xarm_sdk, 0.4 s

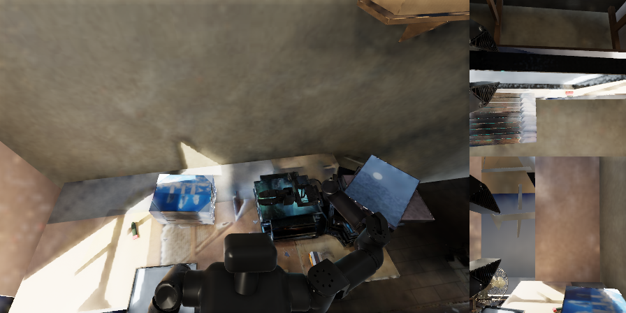R 381 -74 495, -13 99 0, 0 0 -100, 59. L -45 392 28, 89 36 -27, 28 3 96, 36. Camera -91 25 1397, 63 2 -78, 3 -100 -1
right.set_servo_cartesian([380.9, -74.1, 494.8, -89.9, 0.1, 7.3])
right.set_gripper_position(487)
left.set_servo_cartesian([-45.4, 391.7, 28.4, 105.6, -4.0, 110.8])
left.set_gripper_position(297)

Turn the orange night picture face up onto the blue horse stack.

right.set_servo_cartesian([380.9, -74.0, 494.9, -89.9, 0.0, 7.3])
right.set_gripper_position(490)
left.set_servo_cartesian([-44.7, 391.9, 55.2, 102.8, -3.0, 111.0])
left.set_gripper_position(106)
